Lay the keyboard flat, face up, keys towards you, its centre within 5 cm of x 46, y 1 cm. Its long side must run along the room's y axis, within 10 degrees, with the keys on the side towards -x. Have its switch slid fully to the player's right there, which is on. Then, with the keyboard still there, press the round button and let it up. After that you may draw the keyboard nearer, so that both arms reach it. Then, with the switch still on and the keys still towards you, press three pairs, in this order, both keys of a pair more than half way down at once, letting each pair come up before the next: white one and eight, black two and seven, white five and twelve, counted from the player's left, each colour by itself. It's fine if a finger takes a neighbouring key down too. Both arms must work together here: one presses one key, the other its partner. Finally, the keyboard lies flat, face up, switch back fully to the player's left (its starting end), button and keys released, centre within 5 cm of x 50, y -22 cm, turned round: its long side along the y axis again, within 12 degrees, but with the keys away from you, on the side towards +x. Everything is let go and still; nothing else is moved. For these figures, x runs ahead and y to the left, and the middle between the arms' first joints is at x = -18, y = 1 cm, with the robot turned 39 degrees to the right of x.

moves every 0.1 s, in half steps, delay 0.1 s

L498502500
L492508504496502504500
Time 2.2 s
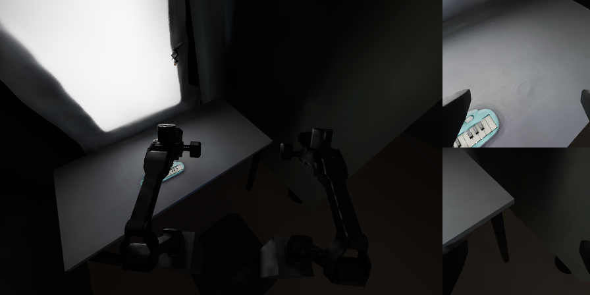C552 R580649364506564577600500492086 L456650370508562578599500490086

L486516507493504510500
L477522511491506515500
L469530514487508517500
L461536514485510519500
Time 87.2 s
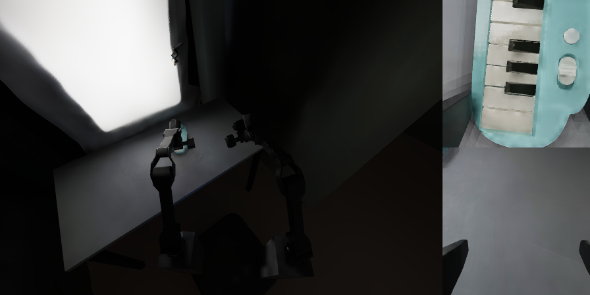C552 R515686412455571554583511555086 L434714412492593537598500522079

L511498517502532502490
L511498515502532504490
L511498513500530506490
L509498514500530506490
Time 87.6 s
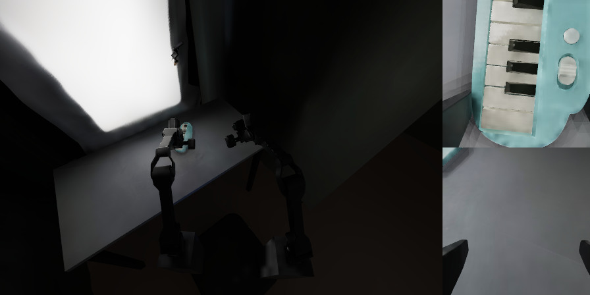C552 R515686412455571554583511555086 L436714416499592539600501500079

L509498514502530508490
L511498515502530508490
L509498514502530508490
L509494516502530506490
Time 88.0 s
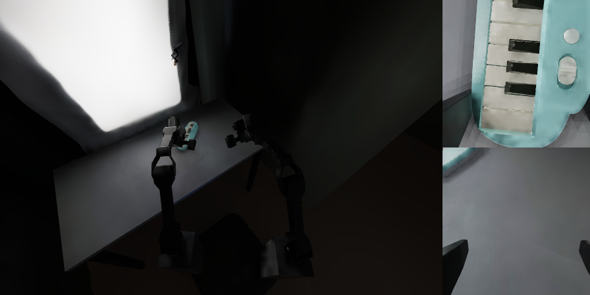C552 R515686412455571554583511555086 L437714419503592540598505480079

L509496514502530506490
L506498508502520504490
L506502506502518502490
L506502508502518504490
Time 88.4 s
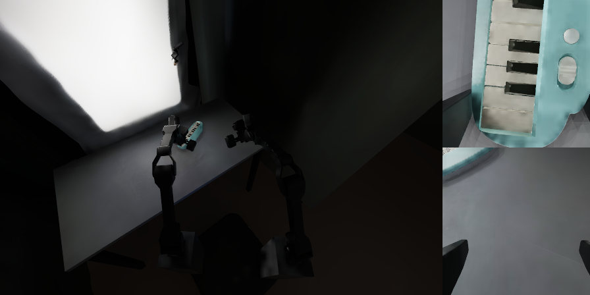C552 R515686412455571554583511555086 L439713421508591541592509463079

L507498510502518504490
L506500508502518504490
L506500508502518502490
L504500508502518504490
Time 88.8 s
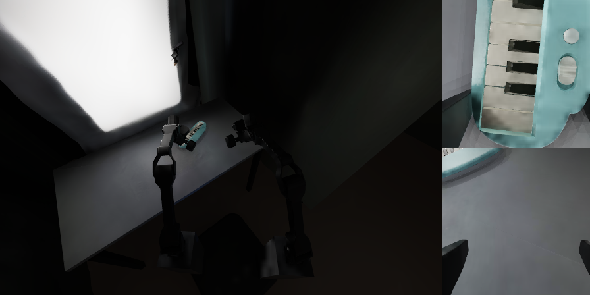C552 R515686412455571554583511555086 L440713423511590541587511452079

L504498508502514502490
L504500506502514502490
L506500506502516502490
L506500508502518504490
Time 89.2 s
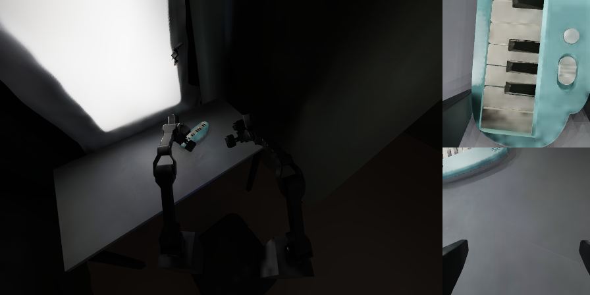C552 R515686412455571554583511555086 L441713424514590542581513443079

L504502506500514502490
L504502506502514502490
L504500506502516502490
L502500506502514502490
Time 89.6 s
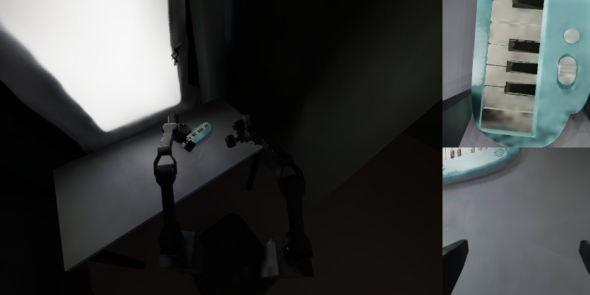C552 R515686412455571554583511555086 L442713426517589541575515435079

L504498506502512502490
L504500502502508500490
hold
hold
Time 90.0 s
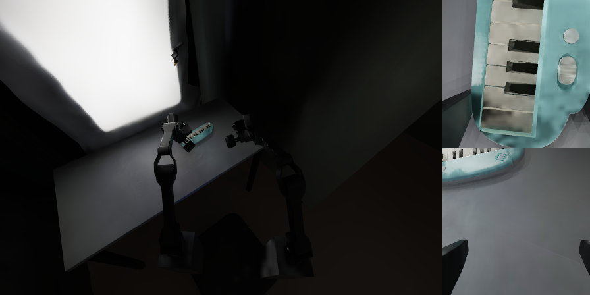C552 R515686412455571554583511555086 L442713426520589541569517430079

hold
hold
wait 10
L500498502500500502514
L502498502500500502508
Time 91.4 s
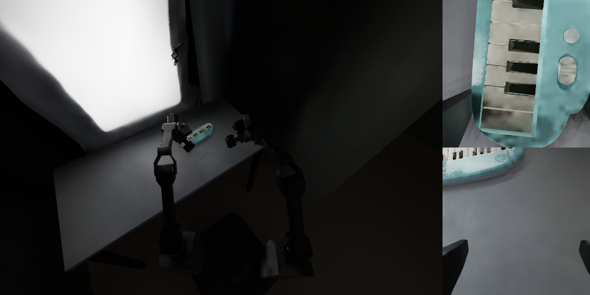C552 R515686412455571554583511555086 L442713426520589541569517430079

L500500500500500500508
hold
hold
hold
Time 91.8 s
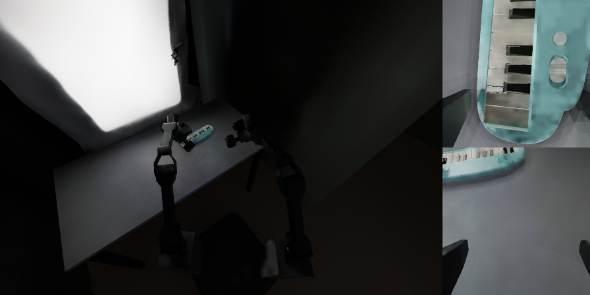C552 R515686412455571554583511555086 L442712426520589541569517430085

hold
L498492496
L495482490
L495478488
L495476488
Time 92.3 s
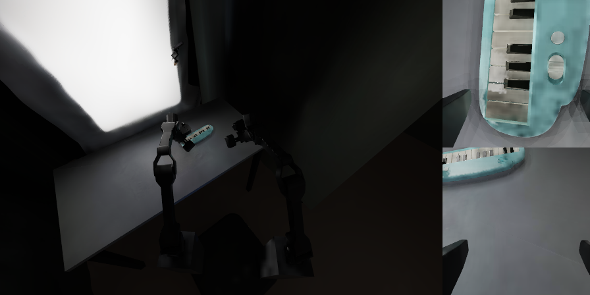C552 R515686412455571554583511555086 L442710426520589541569517430085

L497480486
L497480484
L497482482
L497482482
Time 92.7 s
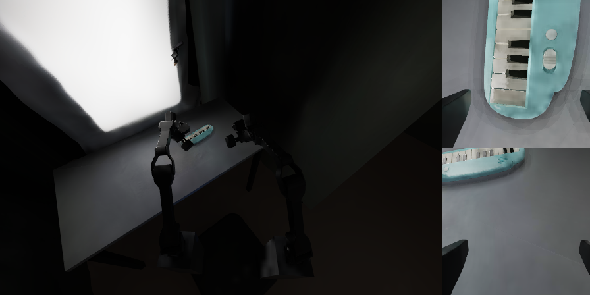C552 R515686412455571554583511555086 L441706423520589541569517430085

L497484482
L499484480
L499484480
L499484480
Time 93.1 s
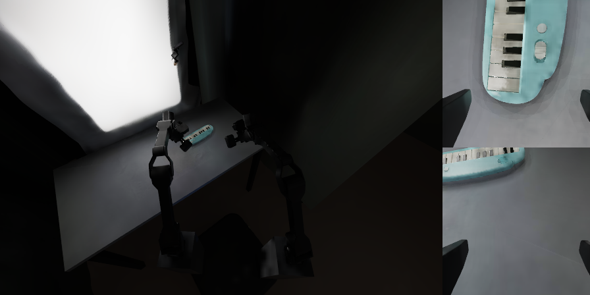C552 R515686412455571554583511555086 L440702419520589541569517430085

L499484480
L497484478
L497484478
L497482480
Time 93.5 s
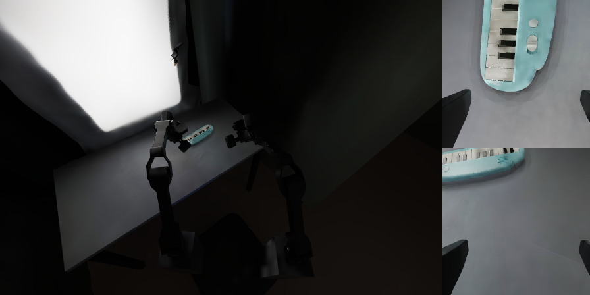C552 R515686412455571554583511555086 L439698415520589542569517430085

L499490488
L502498496
hold
hold
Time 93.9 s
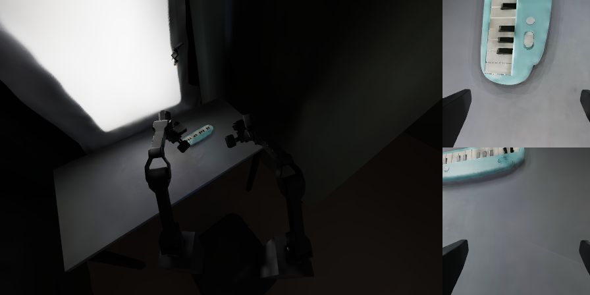C552 R515686412455571554583511555086 L439697414520589542570517430085

hold
hold
hold
hold
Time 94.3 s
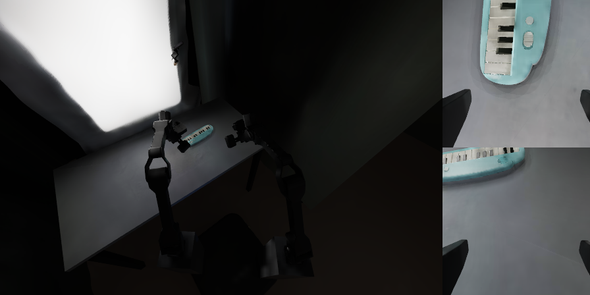C552 R515686412455571554583511555086 L439697414520589541569517430085

hold
hold
hold
hold
